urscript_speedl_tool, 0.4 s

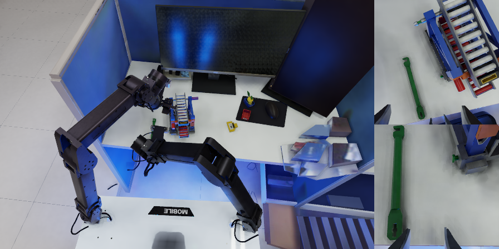R -106 895 490, 2 72 69, 99 8 -10, 28. L -96 713 568, 14 88 46, 94 3 -33, 57. Camera 946, 2 83 56, 100 -3 0

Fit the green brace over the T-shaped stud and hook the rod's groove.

speedl(in_tool([0.010, -0.087, 0.031, 0.02, 0.03, -0.16]), a=5) # right
rq_move(173) # right
speedl(in_tool([-0.001, 0.000, 0.001, 0.00, 0.00, 0.00]), a=5) # left
rq_move(88) # left
